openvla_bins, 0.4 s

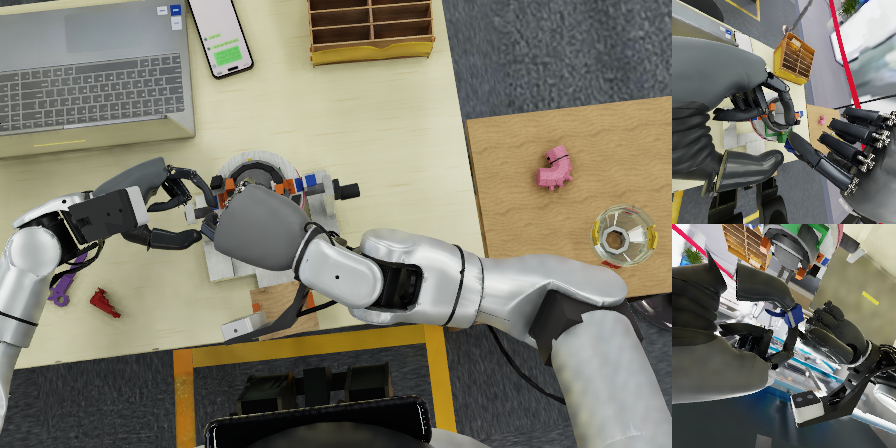R -135 4 956, -48 -35 80, -65 -47 -59, 17, tips 65 99 108, 66 121 143, 46 91 76, 21 106 83, 1 113 79. L -163 -9 951, 87 45 20, -39 88 -25, 33, tips 59 -105 104, 57 -139 125, 32 -104 59, 13 -114 66, -8 -116 61. Camera 1233, 0 -20 -98

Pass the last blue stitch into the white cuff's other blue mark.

128 128 128 128 128 128 0 128 128 128 128 128 128 128 128 128 128 128 128 128 128 128 141 135 131 129 129 128 75 128 128 128 128 128 128 128 128 128 128 128 128 128 128 128
